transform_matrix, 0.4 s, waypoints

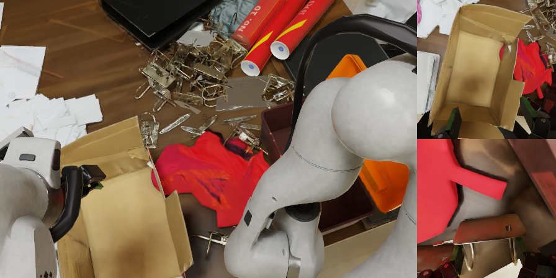R 258 -239 41, 11 2 -99, -48 -88 -7, 77. L 360 137 381, 29 -14 -95, 35 -90 24, 88. Camera 73 -13 1049, 44 -15 -89, -33 -94 0
right matrix: 0.872 -0.478 0.106 0.258 -0.482 -0.876 0.017 -0.239 0.085 -0.066 -0.994 0.041; gripper: 0.077
left matrix: 0.890 0.354 0.287 0.360 0.405 -0.903 -0.142 0.137 0.209 0.243 -0.947 0.381; gripper: 0.088

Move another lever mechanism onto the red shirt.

right matrix: 0.872 -0.477 0.108 0.257 -0.482 -0.876 0.022 -0.240 0.085 -0.071 -0.994 0.039; gripper: 0.088
left matrix: 0.891 0.353 0.286 0.359 0.404 -0.904 -0.143 0.137 0.208 0.242 -0.948 0.380; gripper: 0.087
